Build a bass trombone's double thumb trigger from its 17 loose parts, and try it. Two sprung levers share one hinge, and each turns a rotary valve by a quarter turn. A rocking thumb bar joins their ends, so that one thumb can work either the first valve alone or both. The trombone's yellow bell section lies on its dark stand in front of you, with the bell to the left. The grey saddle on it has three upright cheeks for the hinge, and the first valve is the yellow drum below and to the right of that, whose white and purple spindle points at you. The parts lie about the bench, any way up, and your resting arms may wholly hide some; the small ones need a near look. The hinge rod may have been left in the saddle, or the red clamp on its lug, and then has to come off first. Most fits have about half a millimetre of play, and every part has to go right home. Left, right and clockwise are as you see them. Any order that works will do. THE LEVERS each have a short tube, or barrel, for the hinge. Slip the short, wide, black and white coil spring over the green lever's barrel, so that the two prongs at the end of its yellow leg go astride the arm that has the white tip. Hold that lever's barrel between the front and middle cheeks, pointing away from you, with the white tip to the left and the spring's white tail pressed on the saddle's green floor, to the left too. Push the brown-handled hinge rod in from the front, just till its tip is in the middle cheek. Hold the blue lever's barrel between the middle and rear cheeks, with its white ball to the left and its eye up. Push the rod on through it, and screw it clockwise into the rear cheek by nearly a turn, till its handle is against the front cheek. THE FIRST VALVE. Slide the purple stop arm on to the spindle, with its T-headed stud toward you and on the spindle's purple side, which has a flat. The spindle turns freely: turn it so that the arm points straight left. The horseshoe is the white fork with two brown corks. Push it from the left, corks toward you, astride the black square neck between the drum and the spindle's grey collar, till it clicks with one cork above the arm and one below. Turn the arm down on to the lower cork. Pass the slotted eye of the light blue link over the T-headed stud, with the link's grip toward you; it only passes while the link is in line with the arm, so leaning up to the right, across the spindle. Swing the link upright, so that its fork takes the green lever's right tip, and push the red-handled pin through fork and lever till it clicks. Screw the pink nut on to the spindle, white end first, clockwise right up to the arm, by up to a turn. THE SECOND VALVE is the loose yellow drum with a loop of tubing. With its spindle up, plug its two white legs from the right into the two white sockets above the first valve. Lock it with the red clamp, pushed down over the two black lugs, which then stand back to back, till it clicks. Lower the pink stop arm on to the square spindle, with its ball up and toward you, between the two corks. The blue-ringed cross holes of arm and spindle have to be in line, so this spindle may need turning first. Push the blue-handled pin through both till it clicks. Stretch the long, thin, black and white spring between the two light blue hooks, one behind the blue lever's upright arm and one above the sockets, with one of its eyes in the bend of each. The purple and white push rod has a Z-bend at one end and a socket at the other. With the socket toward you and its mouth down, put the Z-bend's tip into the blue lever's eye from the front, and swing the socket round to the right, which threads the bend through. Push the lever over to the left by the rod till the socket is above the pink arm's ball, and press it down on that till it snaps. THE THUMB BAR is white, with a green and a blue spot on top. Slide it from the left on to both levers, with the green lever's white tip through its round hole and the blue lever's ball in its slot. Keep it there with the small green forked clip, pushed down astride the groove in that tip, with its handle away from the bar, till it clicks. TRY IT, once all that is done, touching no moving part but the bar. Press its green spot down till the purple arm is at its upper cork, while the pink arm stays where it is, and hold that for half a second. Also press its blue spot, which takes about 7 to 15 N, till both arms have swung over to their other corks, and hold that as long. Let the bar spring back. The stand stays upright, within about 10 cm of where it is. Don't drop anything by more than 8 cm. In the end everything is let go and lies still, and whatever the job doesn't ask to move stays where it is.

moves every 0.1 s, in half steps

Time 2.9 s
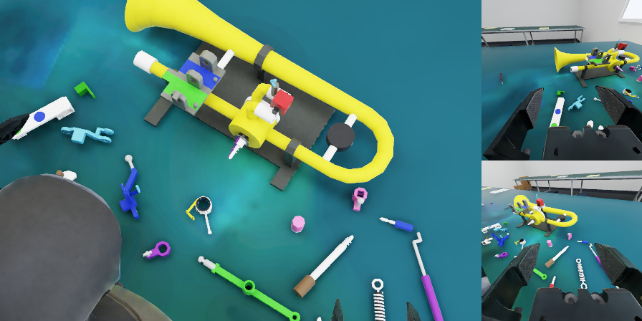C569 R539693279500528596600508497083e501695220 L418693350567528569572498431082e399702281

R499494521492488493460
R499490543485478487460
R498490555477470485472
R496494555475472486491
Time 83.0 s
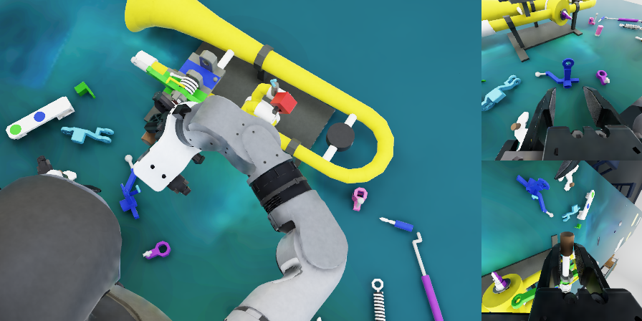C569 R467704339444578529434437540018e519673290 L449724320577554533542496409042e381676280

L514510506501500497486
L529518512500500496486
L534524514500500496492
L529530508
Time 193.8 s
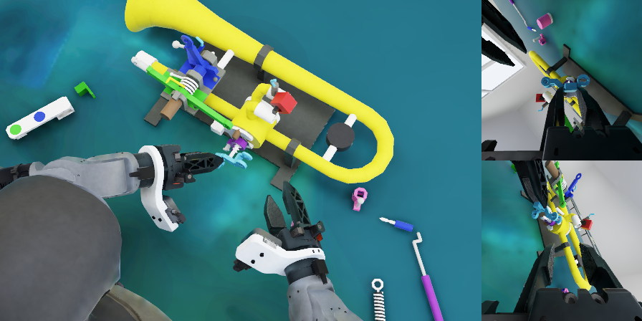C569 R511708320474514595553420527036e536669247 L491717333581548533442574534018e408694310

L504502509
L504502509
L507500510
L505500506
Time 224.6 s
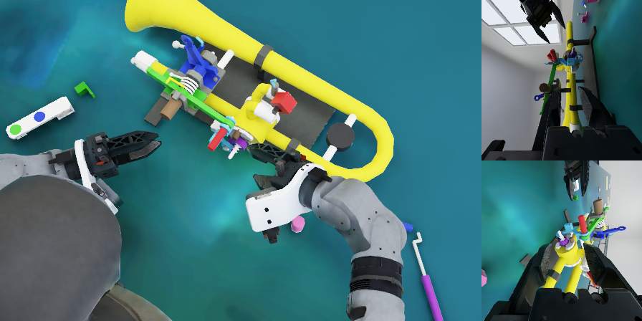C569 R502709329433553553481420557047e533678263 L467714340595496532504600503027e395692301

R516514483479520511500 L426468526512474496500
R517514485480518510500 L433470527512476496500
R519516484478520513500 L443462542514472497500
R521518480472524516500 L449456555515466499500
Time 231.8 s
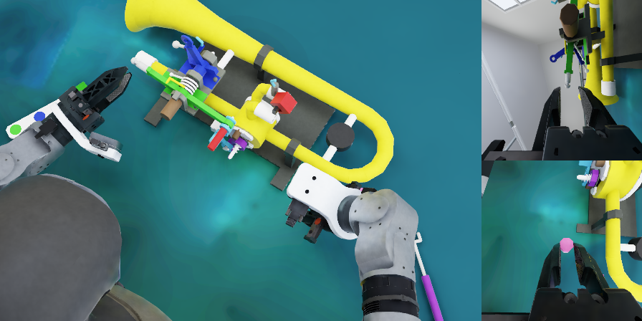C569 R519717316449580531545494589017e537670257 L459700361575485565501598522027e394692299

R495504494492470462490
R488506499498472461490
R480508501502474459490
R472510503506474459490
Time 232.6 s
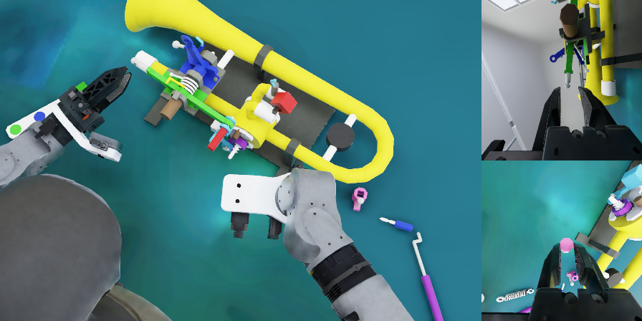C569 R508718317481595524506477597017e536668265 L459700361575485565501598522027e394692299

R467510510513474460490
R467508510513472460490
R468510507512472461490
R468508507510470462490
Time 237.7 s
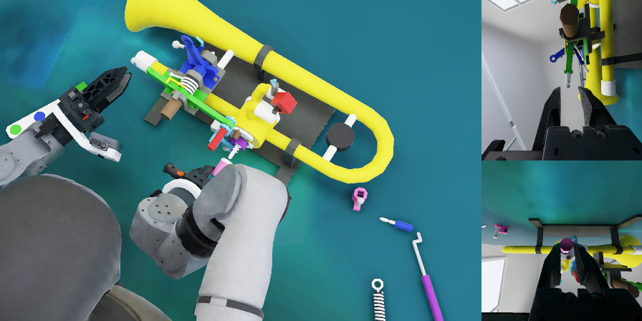C569 R491720330540566563415501553017e500660301 L459700361575485565501598522027e394692299

R506502508
R505502506
R505504506
R507504505
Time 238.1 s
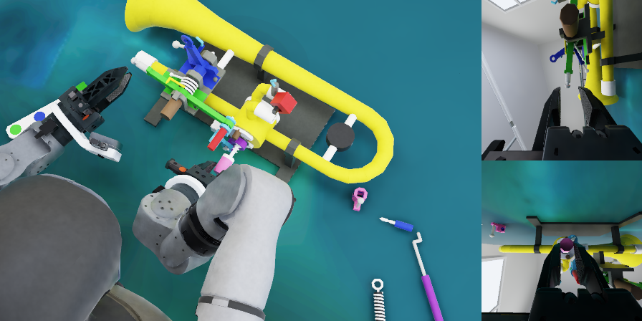C569 R492720332540566564415500553017e501660301 L459700361575485565501598522027e394692299

R506504504
R506504504
R508504507
R507504505
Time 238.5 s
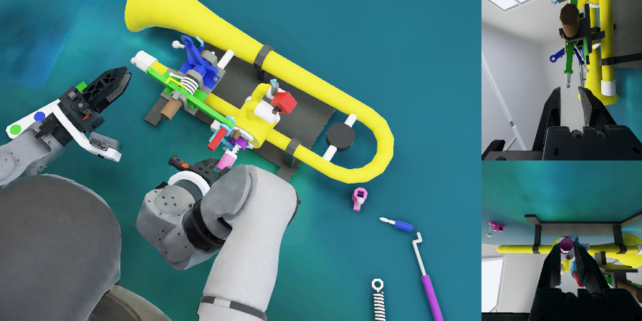C569 R493720333540566564415501553017e502660300 L459700361575485565501598522027e394692299

R507504505
R508502507
R507502505
R507500505
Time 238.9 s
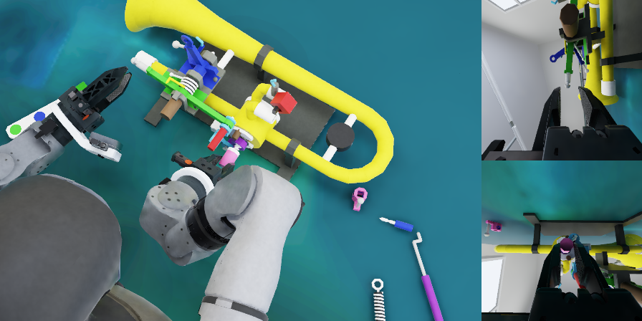C569 R494720335540566564415501553017e503659300 L459700361575485565501598522027e394692299

R507498505500502500490
R507498505
R507498505
R507498505
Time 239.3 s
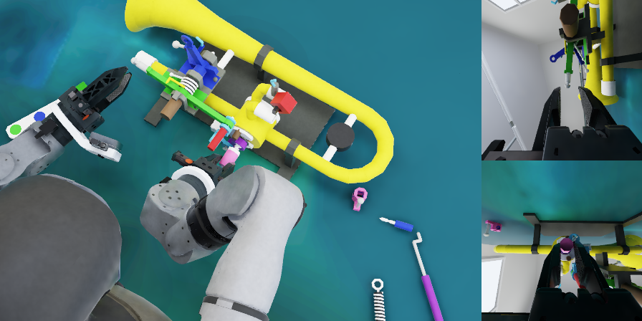C569 R494720335540567563415501552017e504659300 L459700361575485565501598522027e394692299

R507498505
R500500500500500500490
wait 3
L508498507501498502500
L516496514
L520496517502498504500
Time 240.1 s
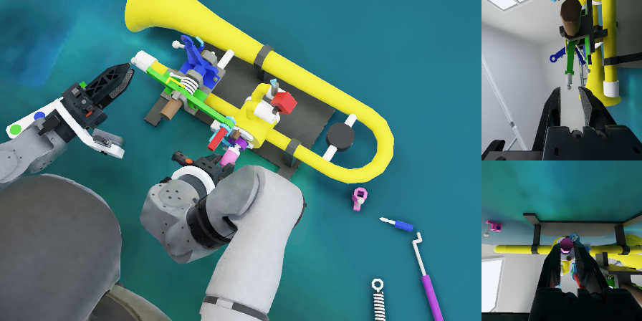C569 R494720335540567563415501552017e504659300 L461699363574485565500597523027e395692300

L512500510
L511500508
L512498510
L514496511501498502500
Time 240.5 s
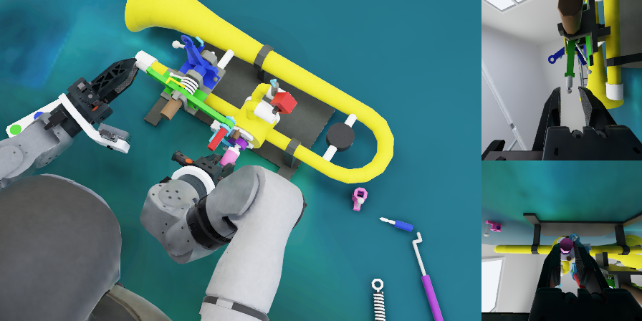C569 R494720335540567563415501552017e504659300 L462699364574486565498597523027e397693301

L514498511
L514498511
L511498508
L506500504
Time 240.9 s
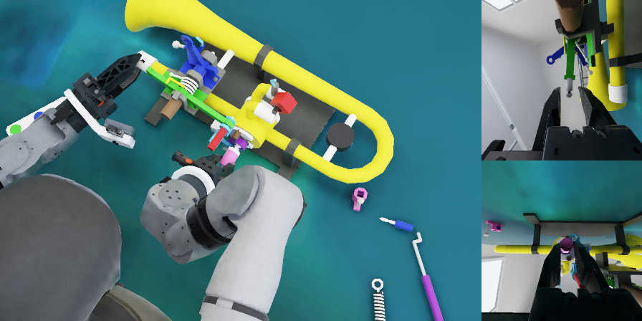C569 R494720335540567563415501552017e504659300 L464699366574487566497597523027e398693303

L504498500
L504496500502500499480
L504496500502500499480
L506496499502502499491
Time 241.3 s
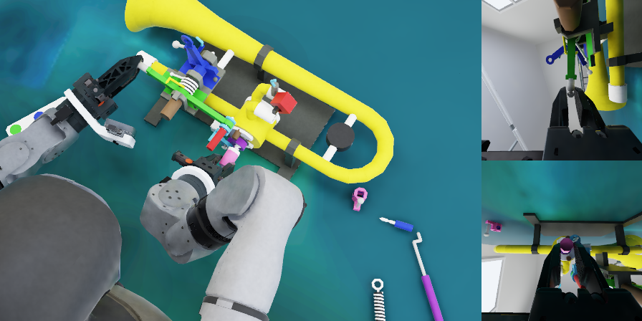C569 R494720335540567563415501552017e504659300 L464699366574487566497597523010e398693303

L506498499
L504498500
L504498498
hold
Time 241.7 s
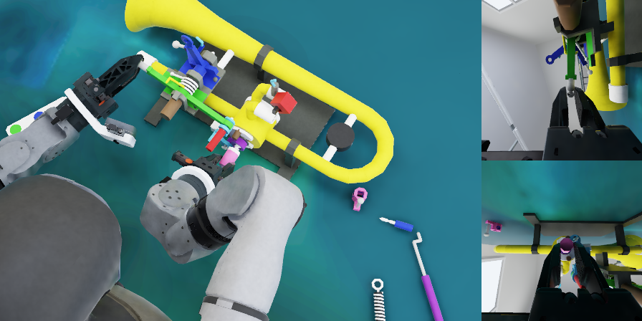C569 R494720335540567563415501552017e504659300 L464699366574487566497597524010e398693303

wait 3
R501500502509500513490
R501500502518500527490
R499500503524498535490
R501500502524498535490
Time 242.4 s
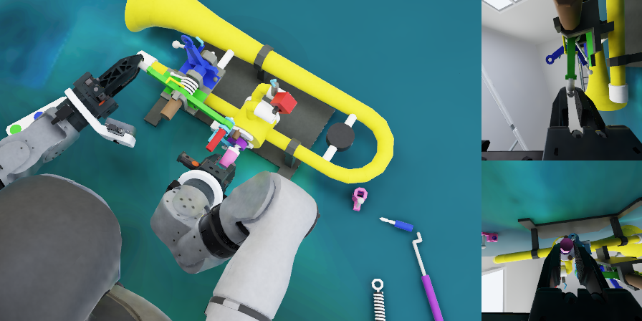C569 R493720335529566569416482552017e509662298 L464699366574486566497597524010e398693303

R501500502525498537490
R501500502525498537490
R501500502525500537490
R501500502524500535490e551550454
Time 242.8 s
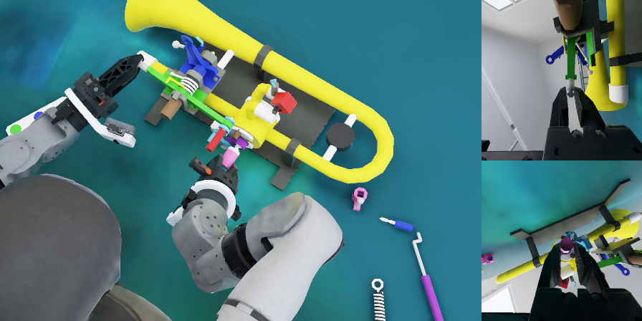C569 R493720335514559579424455547017e516668293 L464699366574486566497597524010e398693303

R499500503524500535490e551554445
R497498504523498533490
R498498505523498533490
R497500504524498535490
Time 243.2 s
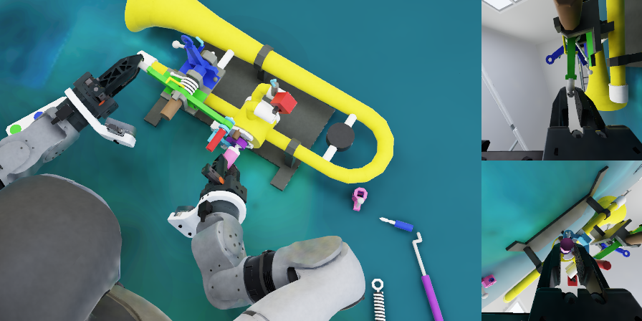C569 R493719335502548588437433538017e524677283 L464699366574486566497597524010e398693303

R497500504522498536490
R496498504522498536490
R496500504521498537490
R496498506521498538490
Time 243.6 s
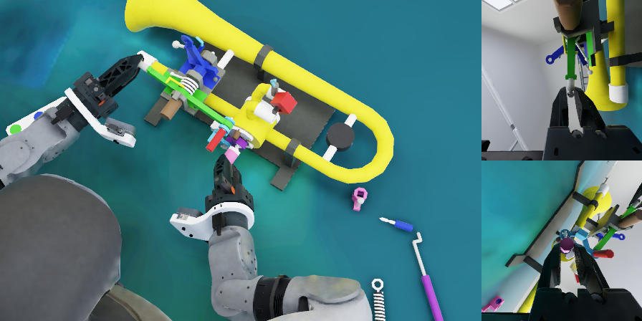C569 R493719335492533594454415526017e527684273 L464699366574486566497597524010e398693303

R496498506521498538490
R497498508521500538490
R497496508523500538490
R497496508521500538490
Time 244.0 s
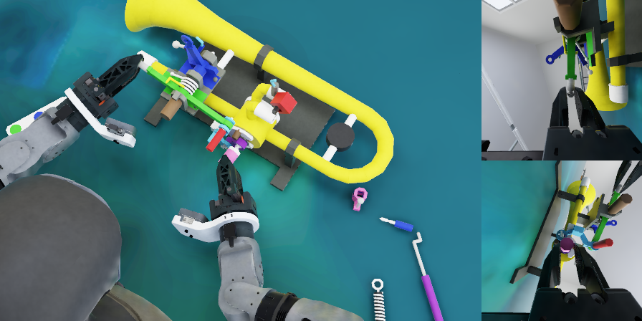C569 R493719335486518597471405514017e527689266 L464699366574486566497597524010e398693303

R499496507521500538490
R499496507522500540490e482530473
R500496509522500540490e479530479
R503496510522500540490
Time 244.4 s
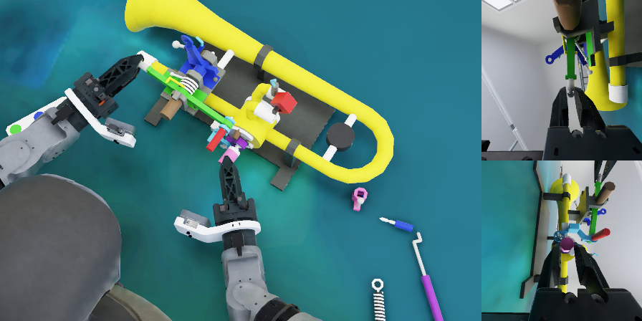C569 R493719335484497599496400497017e524694261 L464699366574487566497597523010e398693303

R500498509513500525490
R502498508503500514490
R500498509
R499498507
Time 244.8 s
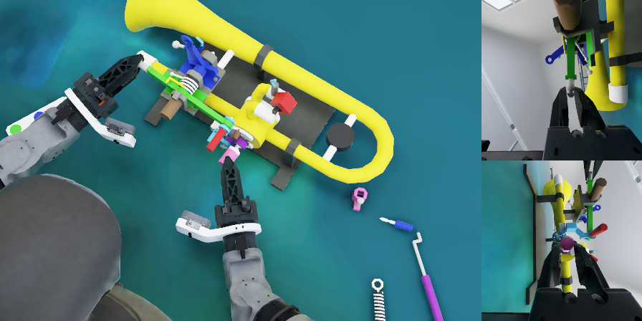C569 R493719335483492598505400492017e522695260 L464699366574487566497597524010e398693303

R499498507
R499498507
R499498507
R500498509
R500500504498502501490
R500500500500500500490
R500500500500500500515
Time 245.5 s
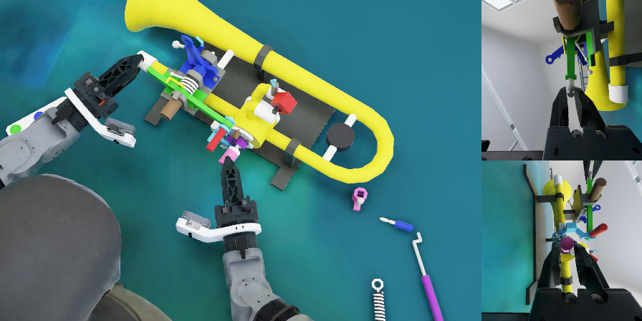C569 R493719335483492598505400492018e522695260 L464699366574487566497597524010e398693303

R500500500500500500515
R500500500498500501511
R493496499
R493496499
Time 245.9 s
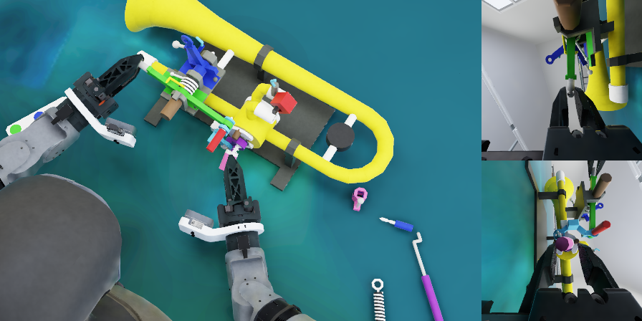C569 R494719336484493598503400493030e522695260 L464699366574487566497597524010e398693303

R493496499
R493496499
R495500498489498487500
R496502497479500472500
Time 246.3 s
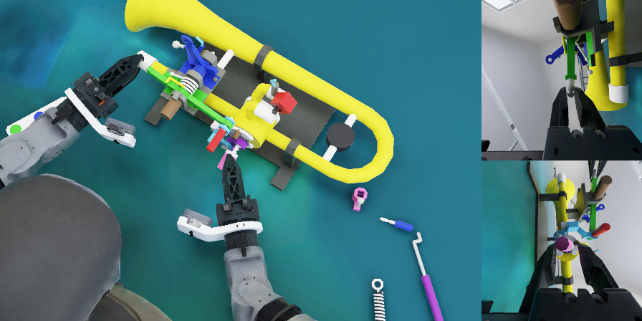C569 R494719336483497599500400497030e523694261 L464699366574486566497597524010e398693303

R496500497477498462500
R495500498476498461500
R496502497474498462500
R498500496474500462500
